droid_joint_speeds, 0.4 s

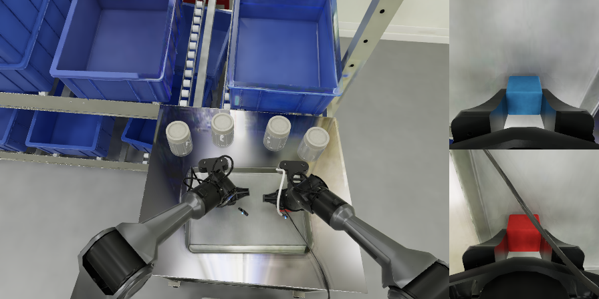R joints 35 108 -72 -9 50 38, 337 -115 34, 22 1 -98, -3 100 0, 38. L joints -37 113 -76 11 51 -57, 332 87 33, 21 3 -98, -19 98 -1, 36. Camera 73 58 819, 48 3 -88, 7 -100 1

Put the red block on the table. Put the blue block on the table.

[0.00, -0.08, -0.14, 0.03, 0.21, -0.07, 0.76, -0.01, -0.08, -0.14, -0.03, 0.22, 0.06, 0.76]
